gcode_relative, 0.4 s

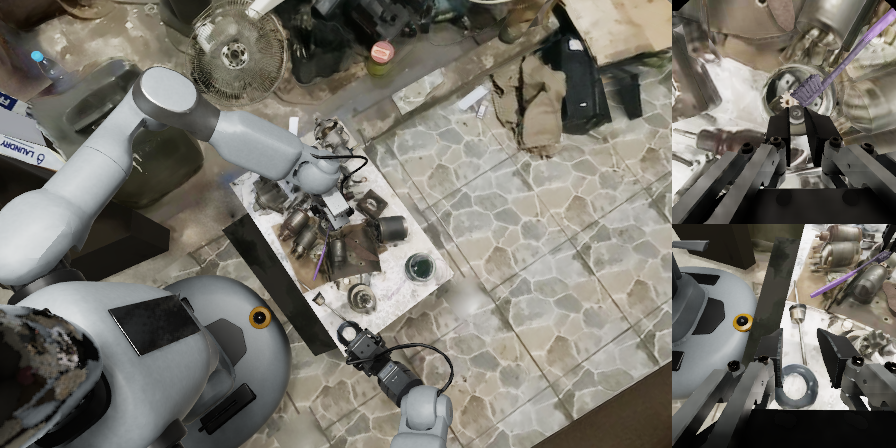R 321 -189 138, -10 76 -64, 99 13 0, 32. L 482 70 43, -2 -18 -98, -99 11 0, 16. Camera 306 -146 1288, 14 15 -98, 79 -62 2

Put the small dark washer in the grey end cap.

T1 G91 G1 X0.0 Y0.0 Z0.0 A0.0 B0.0 C0.0 S32.4
T2 G91 G1 X-0.3 Y0.3 Z-2.2 A-0.2 B-0.2 C0.1 S30.9
